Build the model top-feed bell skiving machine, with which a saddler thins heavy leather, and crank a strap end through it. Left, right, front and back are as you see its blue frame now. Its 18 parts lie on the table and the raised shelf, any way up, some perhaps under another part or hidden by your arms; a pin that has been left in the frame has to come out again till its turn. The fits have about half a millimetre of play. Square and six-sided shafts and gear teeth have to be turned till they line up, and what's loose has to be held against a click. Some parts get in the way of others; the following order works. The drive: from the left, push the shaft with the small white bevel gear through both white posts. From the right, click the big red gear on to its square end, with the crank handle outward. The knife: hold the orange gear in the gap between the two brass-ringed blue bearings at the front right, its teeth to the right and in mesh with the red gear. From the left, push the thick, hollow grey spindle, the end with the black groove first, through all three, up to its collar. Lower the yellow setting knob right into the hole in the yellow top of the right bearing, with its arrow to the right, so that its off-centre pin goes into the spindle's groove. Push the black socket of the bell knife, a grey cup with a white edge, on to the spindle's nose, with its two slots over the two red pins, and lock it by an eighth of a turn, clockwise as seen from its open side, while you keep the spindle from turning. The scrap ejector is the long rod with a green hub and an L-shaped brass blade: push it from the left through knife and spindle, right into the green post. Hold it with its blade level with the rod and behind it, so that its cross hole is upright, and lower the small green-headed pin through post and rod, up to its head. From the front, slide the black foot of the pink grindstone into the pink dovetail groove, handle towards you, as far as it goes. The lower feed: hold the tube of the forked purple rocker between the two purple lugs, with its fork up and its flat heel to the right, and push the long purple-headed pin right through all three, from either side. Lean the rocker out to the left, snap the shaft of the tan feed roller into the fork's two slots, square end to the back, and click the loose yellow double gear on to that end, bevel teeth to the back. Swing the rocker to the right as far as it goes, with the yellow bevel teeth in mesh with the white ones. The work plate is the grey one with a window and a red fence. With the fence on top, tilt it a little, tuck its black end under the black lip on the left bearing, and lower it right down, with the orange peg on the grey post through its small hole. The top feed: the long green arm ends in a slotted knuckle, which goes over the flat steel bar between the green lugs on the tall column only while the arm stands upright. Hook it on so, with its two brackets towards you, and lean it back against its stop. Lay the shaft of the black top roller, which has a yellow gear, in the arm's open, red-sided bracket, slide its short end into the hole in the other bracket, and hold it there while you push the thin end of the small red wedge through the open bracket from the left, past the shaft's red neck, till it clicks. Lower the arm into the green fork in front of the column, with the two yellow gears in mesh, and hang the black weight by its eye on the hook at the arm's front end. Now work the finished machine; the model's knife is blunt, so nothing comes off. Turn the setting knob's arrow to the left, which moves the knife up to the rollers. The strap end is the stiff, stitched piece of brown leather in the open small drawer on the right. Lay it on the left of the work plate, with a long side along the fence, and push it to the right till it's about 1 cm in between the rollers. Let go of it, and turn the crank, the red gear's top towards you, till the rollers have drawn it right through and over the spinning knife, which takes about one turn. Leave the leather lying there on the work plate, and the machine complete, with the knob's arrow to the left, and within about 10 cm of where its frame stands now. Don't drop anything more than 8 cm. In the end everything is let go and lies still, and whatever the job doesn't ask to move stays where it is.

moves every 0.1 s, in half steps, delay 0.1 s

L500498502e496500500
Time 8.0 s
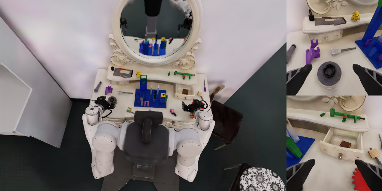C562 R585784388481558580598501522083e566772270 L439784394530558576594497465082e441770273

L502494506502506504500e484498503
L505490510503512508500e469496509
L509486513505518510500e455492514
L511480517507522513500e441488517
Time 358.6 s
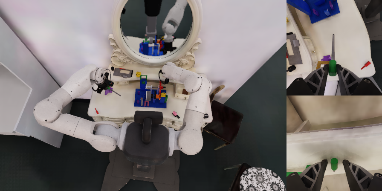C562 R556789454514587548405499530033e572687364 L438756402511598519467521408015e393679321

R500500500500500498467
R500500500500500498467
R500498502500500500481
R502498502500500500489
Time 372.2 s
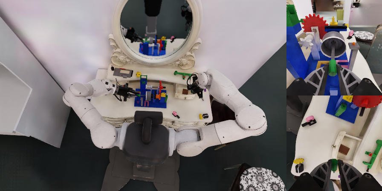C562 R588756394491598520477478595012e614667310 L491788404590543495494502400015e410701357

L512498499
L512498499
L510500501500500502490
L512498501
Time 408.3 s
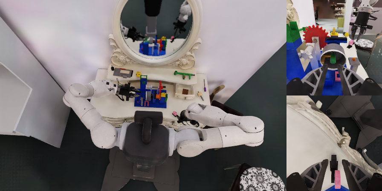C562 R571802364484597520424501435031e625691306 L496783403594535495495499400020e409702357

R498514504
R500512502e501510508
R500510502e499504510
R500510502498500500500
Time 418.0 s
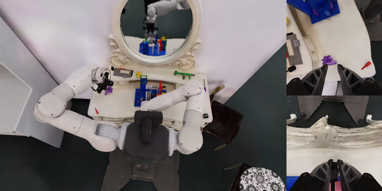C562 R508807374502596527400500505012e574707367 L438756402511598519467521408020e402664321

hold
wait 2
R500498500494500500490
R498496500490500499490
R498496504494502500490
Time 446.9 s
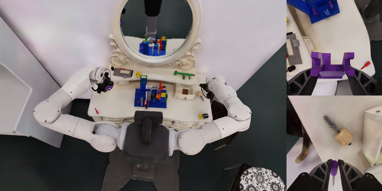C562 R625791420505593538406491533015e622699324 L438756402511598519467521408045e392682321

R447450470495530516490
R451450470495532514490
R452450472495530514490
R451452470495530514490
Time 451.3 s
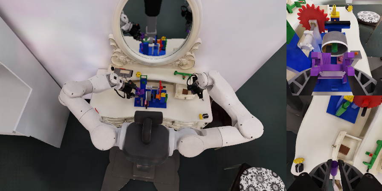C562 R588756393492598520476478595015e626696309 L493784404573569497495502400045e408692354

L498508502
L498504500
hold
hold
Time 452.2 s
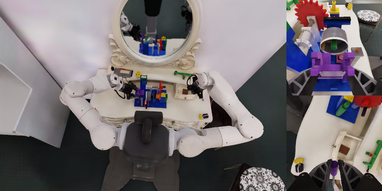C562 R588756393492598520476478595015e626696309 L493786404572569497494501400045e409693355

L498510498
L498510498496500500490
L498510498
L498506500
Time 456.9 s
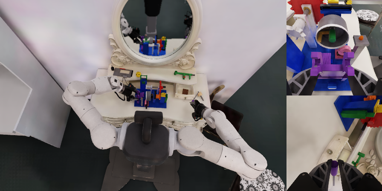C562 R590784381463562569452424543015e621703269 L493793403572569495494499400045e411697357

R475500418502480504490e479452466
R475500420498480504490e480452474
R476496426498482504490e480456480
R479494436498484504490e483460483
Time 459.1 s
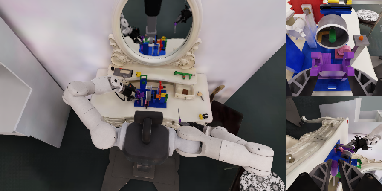C562 R565780345420542543460409513015e621686275 L493793403572569495494499400045e411697357

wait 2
R492506503e504506506
R477518510504498500490e511522513
R452532522510498499490e520542528
R424544532512496499490e526562544
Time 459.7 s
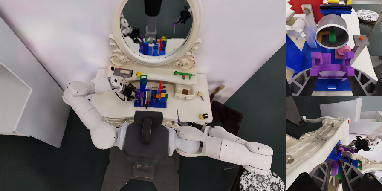C562 R562783347420542543459410511015e622689278 L493793403572569495494499400045e411697357

R403546538512496499490e527576558
R385544542514498499490e522588570
R371538541514502499490e515594583
R362530535512502499490e504596594
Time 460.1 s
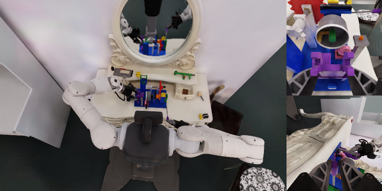C562 R543793355421540547456410502015e626705290 L493793403572569495494499400045e411697357

R361520523508504499490e490596599
R369510513506504500490e479586604
R378502502502504500490e466576603
R395500495500504498490e460566596
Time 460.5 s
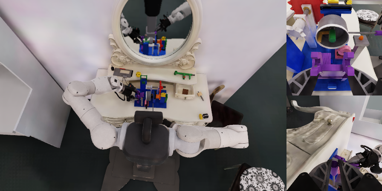C562 R514797361425539553453412499015e623724312 L493793403572569495494499400045e411697357

R410498485498504498490e457554584
R430496482496502498490e458540570
R450496480e466526551
R473498488498500498490e478514530
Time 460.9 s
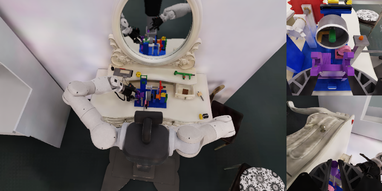C562 R499797358426541554452412501015e616733326 L493793403572569495494499400045e411697357

R490500495e491506513
R496498498
hold
hold
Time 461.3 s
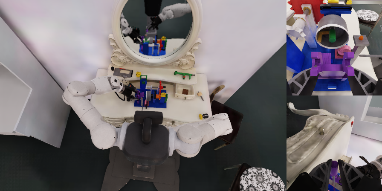C562 R498797357427542554451413502015e614735329 L493793403572569495494499400045e411697357

hold
R492502505
R485504511
R483506515
R485506513
R491504509
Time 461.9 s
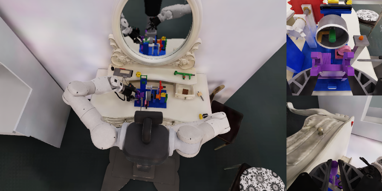C562 R495798359427542554451413502015e612737331 L493793403572569495494499400045e411697357

R491504509
R491506509e494514497
R491506509e494514497
R491504509
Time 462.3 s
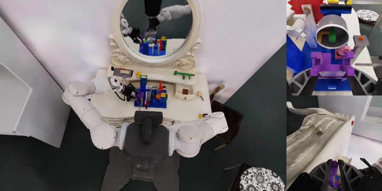C562 R493798361427542554451413502015e610738332 L493793403572569495494499400045e411697357

R491504507
R493504507
R492504505
R492504505
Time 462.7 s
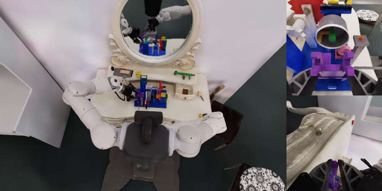C562 R491799362427542554451413502015e609740333 L493793403572569495494499400045e411697357

R493504507
R495504508
R495504508e498510494
R495506506e498510494
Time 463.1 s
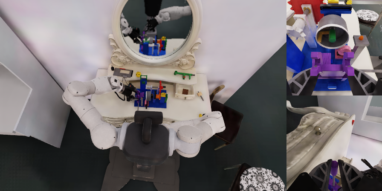C562 R490799363427542554451413502015e608741333 L493793403572569495494499400045e411697357

R497506508
R495504506
R495504506
R496502504
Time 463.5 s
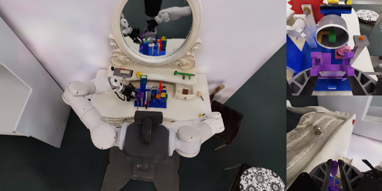C562 R489800365427542554451413502015e607742333 L493793403572569495494499400045e411697357

hold
hold
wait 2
R500502502
R500502504
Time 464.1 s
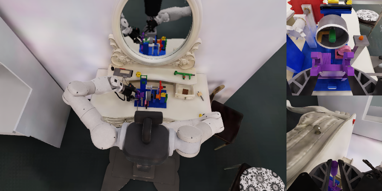C562 R489800365427542554451413502015e607742334 L493793403572569495494499400045e411697357

R500500506
R500498506
R500498506
R501500508
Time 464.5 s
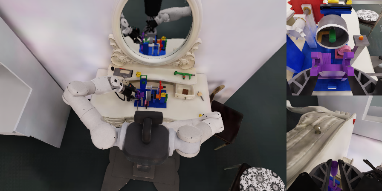C562 R489801366427542554451413502015e607742334 L493793403572569495494499400045e411697357

R501500508
R501500508
R500498504
hold
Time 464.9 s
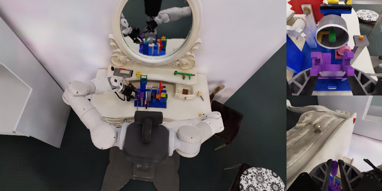C562 R489801367427542554451413502015e607742334 L493793403572569495494499400045e411697357

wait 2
R500500504
R501500508
R501500508
R501502508
R501502510
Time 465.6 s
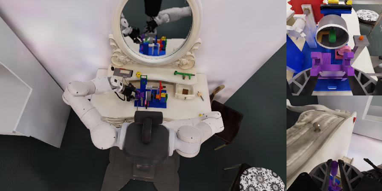C562 R489801368427542554451413502015e607742334 L493793403572569495494499400045e411697357

R501500508
R500500506
R501500508
R501500508
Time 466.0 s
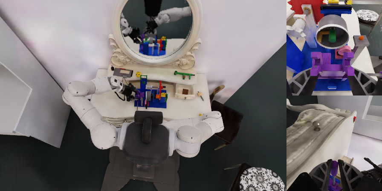C562 R489801369427542554451413502015e607741334 L493793403572569495494499400045e411697357

R501500510
R500500500
hold
hold
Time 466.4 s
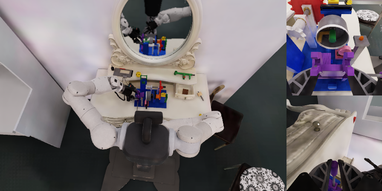C562 R489801369427542553451413502015e607741334 L493793403572569495494499400045e411697357

hold
hold
hold
hold
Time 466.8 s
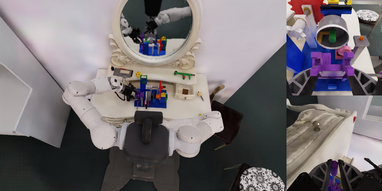C562 R489801369427542554451413502015e607741334 L493793403572569495494499400045e411697357

R500500504
R503500508
R503500512
R501500514
R500500500
R500500500
hold
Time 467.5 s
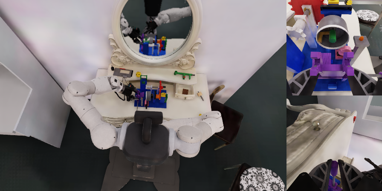C562 R489801369427542554451413502015e607741334 L493793403572569495494499400045e411697357

hold
R500500502
R502500504498498500490
R503500508
R503500510
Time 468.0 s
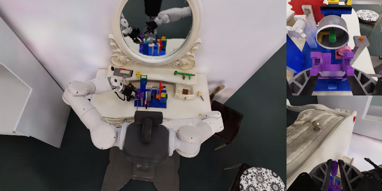C562 R489801369426542553452413502015e607741334 L493793403572569495494499400045e411697357

R503500512
R503500514
R500500500
R500500500500500500490
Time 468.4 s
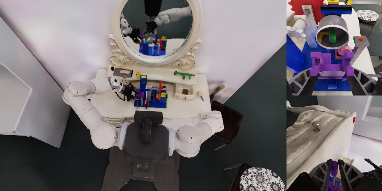C562 R488801370426543552451413502015e607741335 L493793403572569495494499400045e411697357

hold
hold
hold
hold
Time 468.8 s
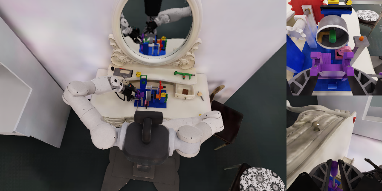C562 R488801370426542552452412503015e607741335 L493793403572569495494499400045e411697357

R504500500502502500490
R504500500
R504500500
hold
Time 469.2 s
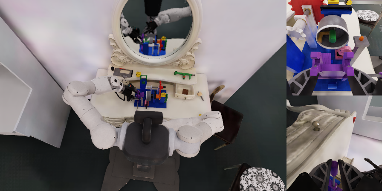C562 R488801370426542553452412502015e607741334 L493793403572569495494499400045e411697357

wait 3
R504500502502502498490
R504500506
R503500508
R503500510
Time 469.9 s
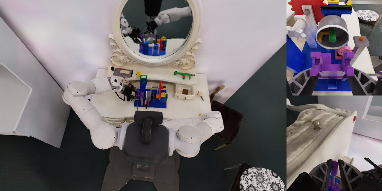C562 R489801370427542553451413502015e607741334 L493793403572569495494499400045e411697357

R503500512
R501502512
R501502514
R501500514
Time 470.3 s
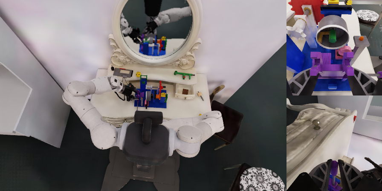C562 R489801371427542553451413502015e607741335 L493793403572569495494499400044e411697357

R503500512
R503500512
R501502512
R501502512
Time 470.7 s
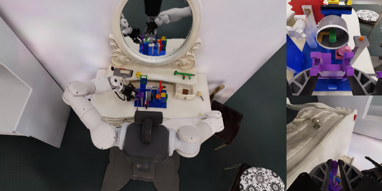C562 R489801372427542553451413502015e607741335 L493793403572569495494499400044e411697357

R501500512
R500500500
R500500500
hold
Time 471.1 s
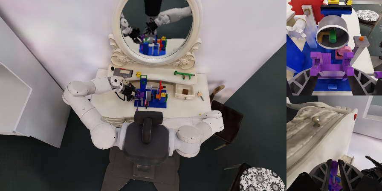C562 R489800373427542554451413502015e607741335 L493793403572569495494499400044e411697357

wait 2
R498502502
R496502504498500502490
R497502506
R499502508
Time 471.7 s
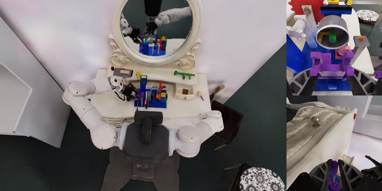C562 R489800373427542554452412502015e607741335 L493793403572569495494499400044e411697357

R501502508
R500500500
hold
hold
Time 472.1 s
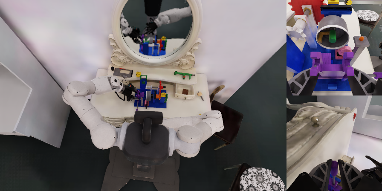C562 R489801373426542553452412502015e607741335 L493793403573569495494499400044e411697357

hold
R500500502
R502502504
R503502508
R501502510
R500500500
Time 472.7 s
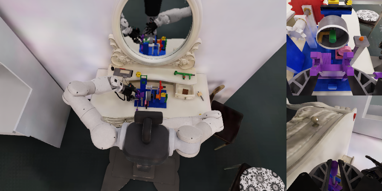C562 R489801373426542553452412502015e607741335 L493793403573569495494499400044e411697357

hold
hold
hold
hold
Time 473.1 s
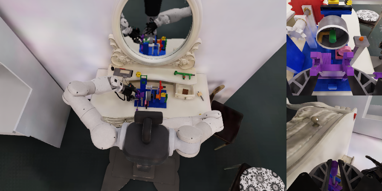C562 R489801373426542553452412502015e607741335 L493793403573569495494499400044e411697357

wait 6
R500500502
R502500506
R503500508
R501500510
R501502512
R500500500
hold
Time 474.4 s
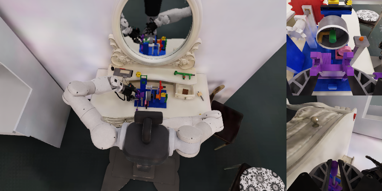C562 R489801373426542553452412502015e607741335 L493793403573569495494499400044e411697357

hold
hold
hold
L500500500
L502498500
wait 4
R500500502
R502500506
R503500508
R503500510
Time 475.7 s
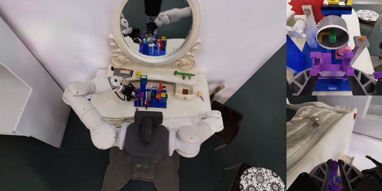C562 R489801373426542553452412503015e607741335 L493793403572569495494499400044e411697357

R503500512
R500500500
hold
hold
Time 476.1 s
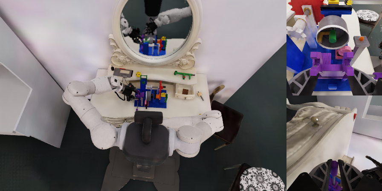C562 R489801373426542553452412502015e607741335 L493793403572569495494499400044e411697357

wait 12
R502500502
R502500504
R503500508
R503500510
R503500512
R500500500
